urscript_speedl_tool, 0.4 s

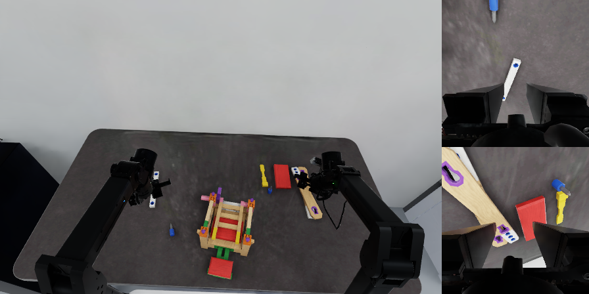R 338 782 477, -19 90 39, -93 -29 24, 48. L -240 718 392, -12 96 25, -92 -2 -38, 28. Camera 886, 1 75 66, 100 -2 0

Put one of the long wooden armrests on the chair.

speedl(in_tool([-0.017, -0.038, 0.050, 0.13, 0.11, -0.43]), a=5) # right
rq_move(86) # right
speedl(in_tool([-0.004, 0.132, 0.045, -0.08, -0.01, -0.27]), a=5) # left
rq_move(170) # left
